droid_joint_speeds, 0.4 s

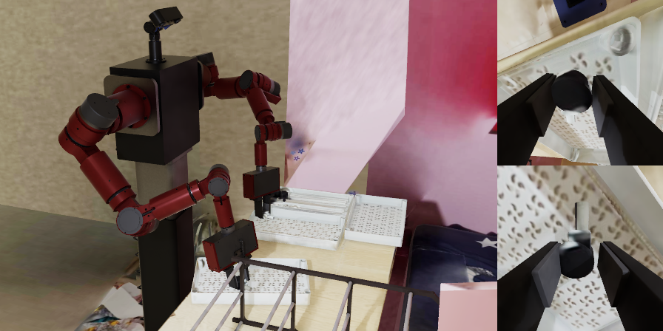R joints 138 -80 65 75 24 -104 -132, 466 -447 37, 20 1 -98, -43 -90 -10, 34. L joints -14 116 58 -48 28 -50 -28, 389 -10 38, 9 -14 -99, 34 93 -10, 33. Camera 938 -1681 851, -32 88 -34, 94 34 0

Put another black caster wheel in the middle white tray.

[-0.02, 0.00, 0.00, -0.02, -0.01, 0.03, -0.01, 0.62, 0.09, -0.02, -0.07, 0.07, 0.15, -0.03, -0.04, 0.66]
